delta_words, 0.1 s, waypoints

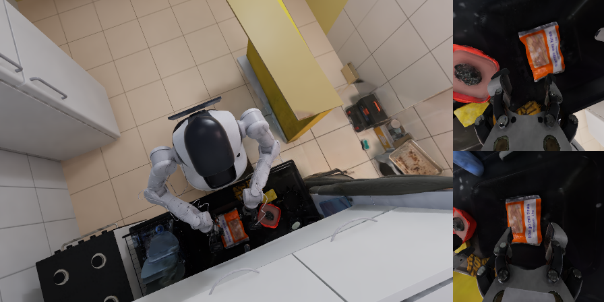R -45 1438 -242, 39 79 -47, -91 27 -31, 67. L 126 1433 -134, -7 82 -57, -99 -14 -7, 68. Camera 1631, 0 98 20, 100 0 0

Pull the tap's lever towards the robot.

R left 4 up 29 away 2 tipnear 9 cw 3 tipleft 1 open 1 L right 22 up 33 away 20 tipnear 1 cw 4 tipright 6 open 1
